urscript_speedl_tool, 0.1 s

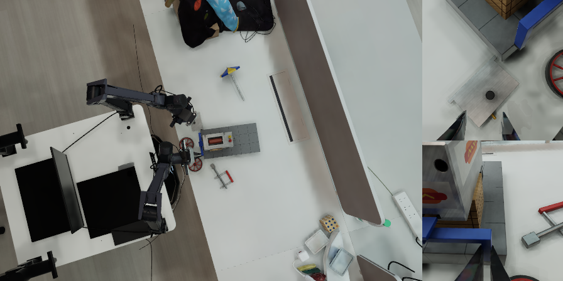R -57 1404 55, 94 32 13, 14 0 -99, 7. L -113 1401 239, 50 83 -25, -54 7 -84, 39. Camera 1469, 0 100 9, 100 0 0

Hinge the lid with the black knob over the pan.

speedl(in_tool([0.005, 0.003, 0.013, -0.01, 0.01, 0.02]), a=5) # right
rq_move(255) # right
speedl(in_tool([0.000, 0.000, 0.000, 0.00, 0.00, 0.00]), a=5) # left
rq_move(148) # left
